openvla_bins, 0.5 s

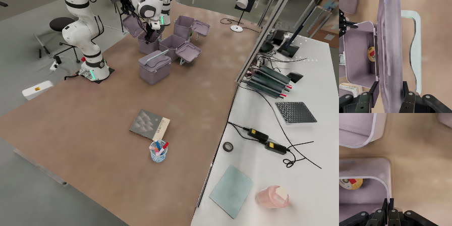R -187 -598 1313, -32 49 81, -33 75 -58, 5. L -326 -838 1349, 35 71 61, -85 -2 52, 42. Camera 849, 8 -58 -81

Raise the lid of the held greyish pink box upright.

128 128 128 128 128 128 0 129 128 127 128 127 128 123
